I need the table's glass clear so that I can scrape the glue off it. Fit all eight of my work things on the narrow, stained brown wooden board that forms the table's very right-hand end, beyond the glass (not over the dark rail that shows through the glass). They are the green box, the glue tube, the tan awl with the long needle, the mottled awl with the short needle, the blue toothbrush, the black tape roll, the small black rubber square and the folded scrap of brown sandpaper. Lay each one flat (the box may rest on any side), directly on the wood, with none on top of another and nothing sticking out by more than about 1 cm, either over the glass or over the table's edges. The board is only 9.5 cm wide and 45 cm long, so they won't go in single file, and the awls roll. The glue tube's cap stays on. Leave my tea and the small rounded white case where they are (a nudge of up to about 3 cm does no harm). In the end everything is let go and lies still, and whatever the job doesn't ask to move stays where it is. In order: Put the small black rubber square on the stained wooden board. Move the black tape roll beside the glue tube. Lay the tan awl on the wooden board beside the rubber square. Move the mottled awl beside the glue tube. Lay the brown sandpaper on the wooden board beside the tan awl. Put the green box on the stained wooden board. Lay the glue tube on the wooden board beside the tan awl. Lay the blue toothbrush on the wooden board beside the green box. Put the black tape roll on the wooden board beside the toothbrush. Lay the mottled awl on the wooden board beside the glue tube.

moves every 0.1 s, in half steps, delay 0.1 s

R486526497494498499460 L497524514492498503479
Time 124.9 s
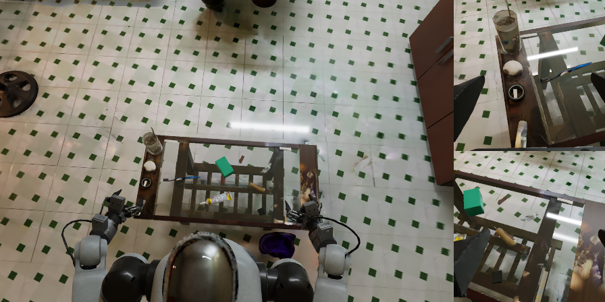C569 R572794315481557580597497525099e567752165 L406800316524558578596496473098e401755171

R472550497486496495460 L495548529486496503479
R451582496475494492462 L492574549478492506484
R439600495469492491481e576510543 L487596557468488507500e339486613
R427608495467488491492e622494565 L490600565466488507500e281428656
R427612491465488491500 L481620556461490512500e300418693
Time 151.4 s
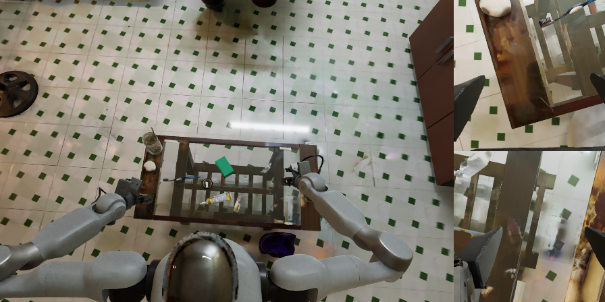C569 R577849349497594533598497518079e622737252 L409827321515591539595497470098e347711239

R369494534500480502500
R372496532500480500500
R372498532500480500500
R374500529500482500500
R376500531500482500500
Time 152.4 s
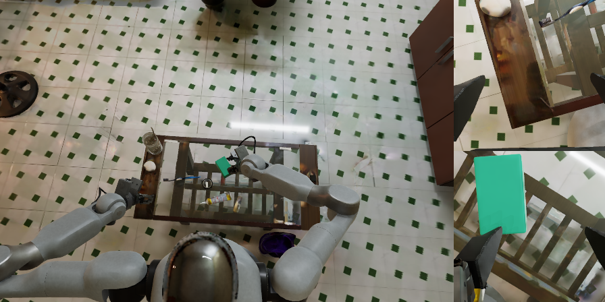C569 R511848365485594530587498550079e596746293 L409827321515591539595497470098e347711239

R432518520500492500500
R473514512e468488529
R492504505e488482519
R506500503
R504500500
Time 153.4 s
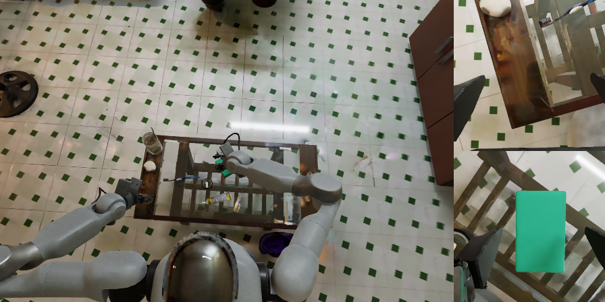C569 R499851368484594529584498554079e585746302 L409827321515591539595497470098e347711239

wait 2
R500524496
R499546492500502500500
R501558492
R500552496e478496518
R502536502e478480524
R504524502
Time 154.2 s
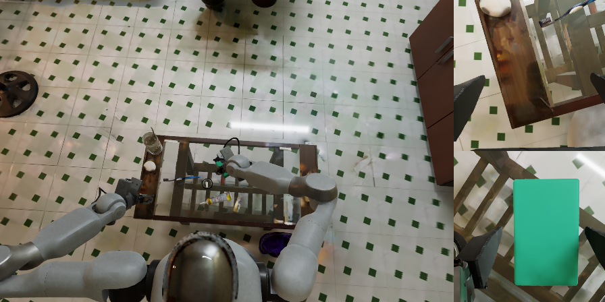C569 R499861367484594529585498553079e582747302 L409827321515591539595497470098e347711239

R502512500500500498464
R498506498500500500464
R496502498500500500473
R498502498500500500488e497494506
R498502498500500500488e497494506
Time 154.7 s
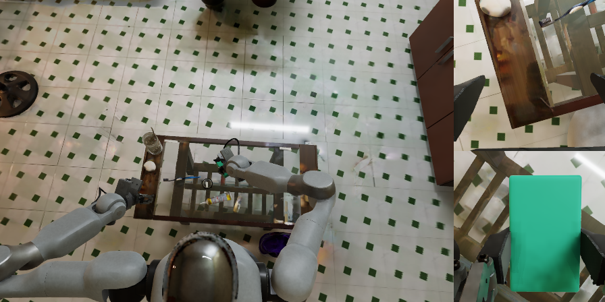C569 R499862367484594530585497553056e581746304 L409827321515591539595497470098e347711239

R498502496500500500488
R498488496
R498474498
R498458500e507458515
R499444508e508446521
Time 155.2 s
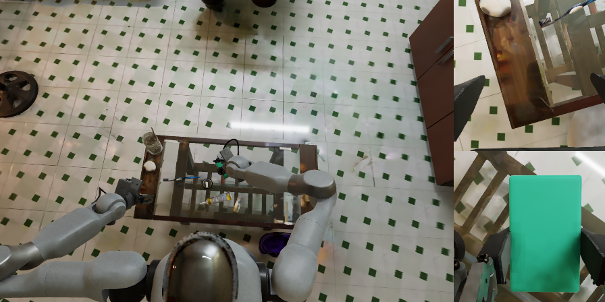C569 R499860366485595529585498553056e581744305 L409827321515591539595497470098e347711239

R501462508
R500486504
hold
hold
hold
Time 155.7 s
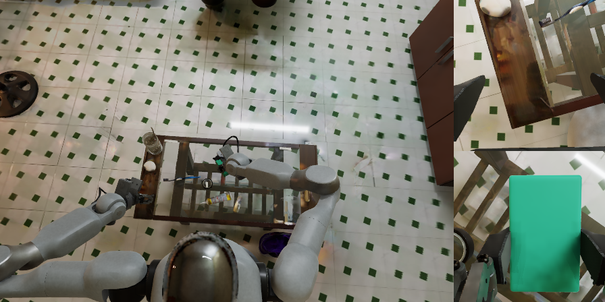C569 R499855367484594529585498553056e582738307 L409827321515591539595497470098e347711239

R502496502
hold
hold
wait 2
R523492506
R547482510500504500490
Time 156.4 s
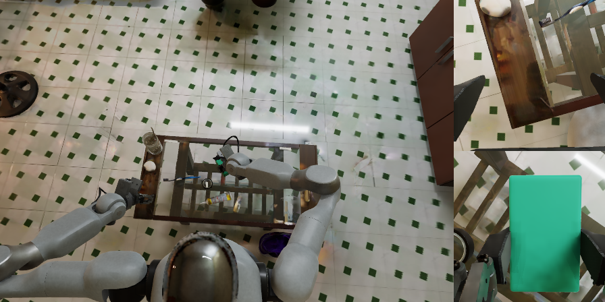C569 R499854367484594529585498553056e583737307 L409827321515591539595497470098e347711239

R588484520500512498490
R612490522500516500490e554460477
R625496523500518500490e556460473
R629498525500518498490
R625500523500518500490
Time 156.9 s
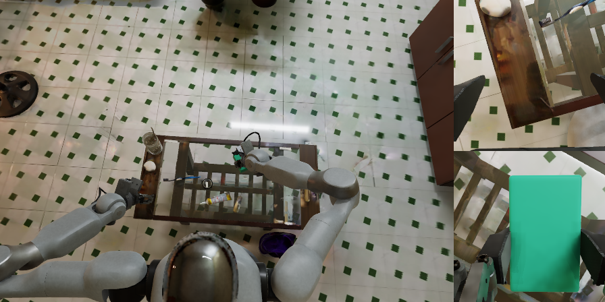C569 R524852372488594531591498542056e595730301 L409827321515591539595497470098e347711239

R629500525500520500490
R631500528502520498490
R629500529502518498490
R629498529500518498490
R635498528500518498490
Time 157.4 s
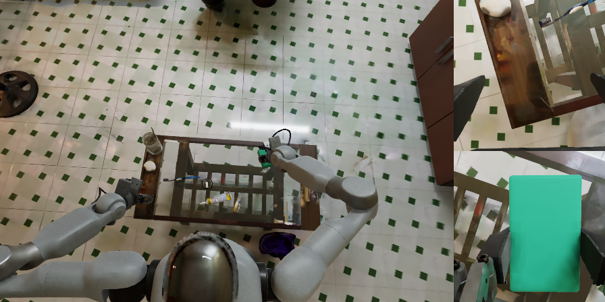C569 R555852377492594532596499527056e605727293 L409827321515591539595497470098e347711239

R633500528502518498490
R635500528502520498490
R635502526500520498490
R637504526500520498490
R635510524500518498490
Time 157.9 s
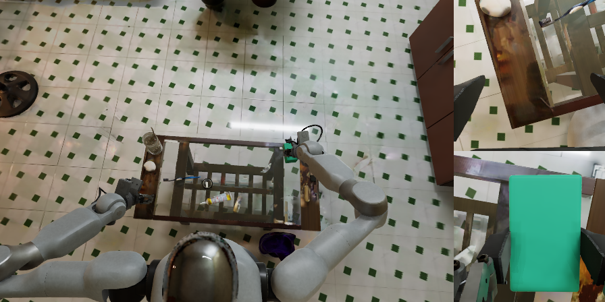C569 R586851383497594533599499510056e610725288 L409827321515591539595497470098e347711239

R633516522500518496490
R616526518500516496490
R592534516500514498490
R557540509500510498490
R537542505500506496490
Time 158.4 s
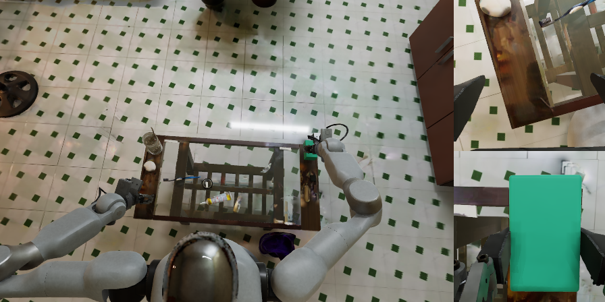C569 R612857388502594533600499497056e607729289 L409827321515591539595497470098e347711239

R512534501
R504524500
R504512500500502500516e491500511
R502506500500502500516e493496509
R500502498500498500514
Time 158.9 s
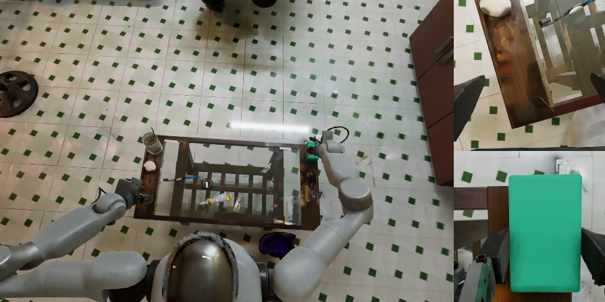C569 R615863388504594533600498494063e604733292 L409827321515591539595497470098e347711239

R500500498500498500505
hold
hold
hold
hold
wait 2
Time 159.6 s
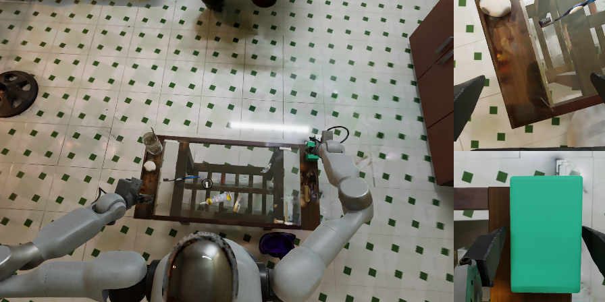C569 R615862389504594534600498495072e604732292 L409827321515591539595497470098e347711239

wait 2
R500482500
R500462500
R473440492500488500500
R444430479500474500500
R402450461500460502488
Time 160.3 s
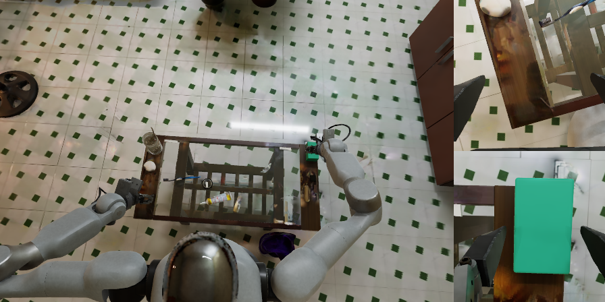C569 R613854387503594533600497500072e608726289 L409827321515591539595497470098e347711239

R381470448500452504488
R368490438498448504491
R372492441498448502500
R372496441500448502500
R372498441500448502500
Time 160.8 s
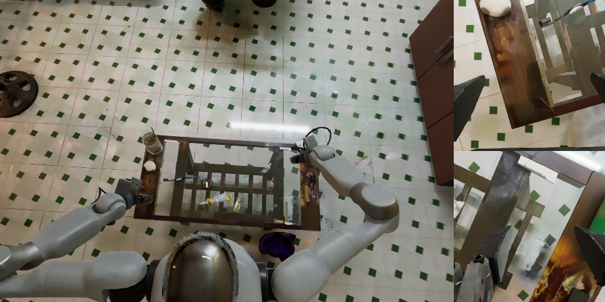C569 R585849374489594531591497542061e614717284 L409827321515591539595497470098e347711239

R376500437498448502500
R376498441498448502500
R374498443500448502500
R374498441500448502500
R374498437498448502500
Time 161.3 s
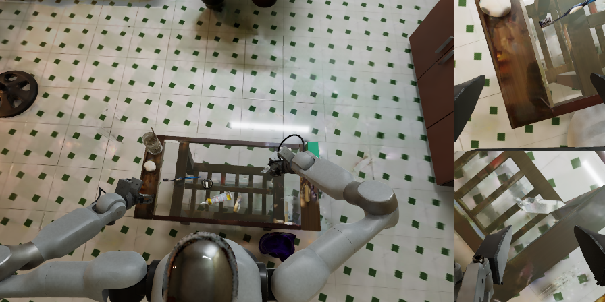C569 R555849360476594523563497578060e611714288 L409827321515591539595497470098e347711239

R376498439498448502500
R378498441500448502500
R380498441500450500500e462510542
R378498439500450500500e454514544
R374498439498448502500
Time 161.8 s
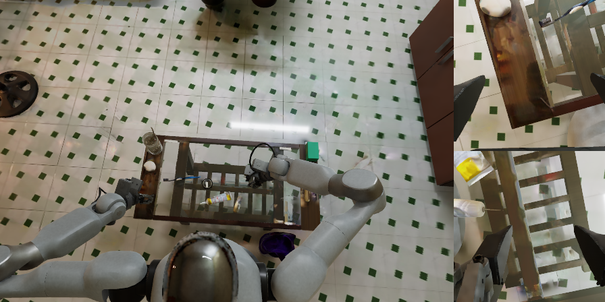C569 R525849344469595510522497597060e602714298 L409827321515591539595497470098e347711239

R376500439498448502500
R382500440500448502500
R382502440500450500500
R382506440500452500500e416524548
R416524461500472500500e440538527
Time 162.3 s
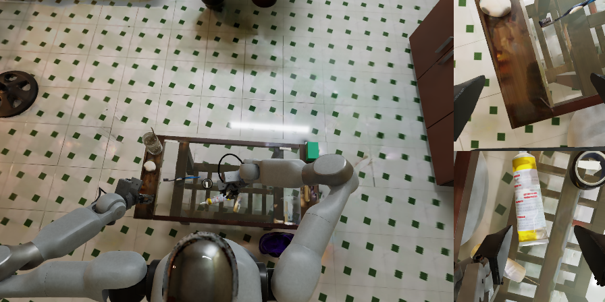C569 R494849328468594495477498597060e585716311 L409827321515591539595497470098e347711239

R452540478498492502500
R484530495
R494510501
R498500504
R496500502
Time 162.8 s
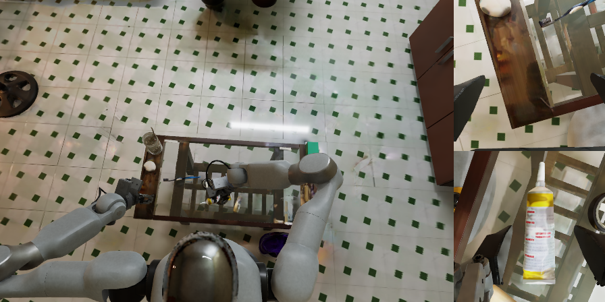C569 R485854323468594491469498595060e577723314 L409827321515591539595497470098e347711239

R496498502
R496498502
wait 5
R498522496
R495544492
R499554490500498498500
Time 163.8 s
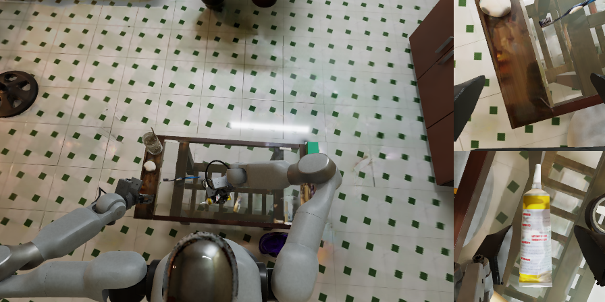C569 R484856324467594492469497595060e576724314 L409827321515591539595497470098e347711239

R503550494
R504536500
R504526498
R504512500500500500463
R502506498500500500463e506510495
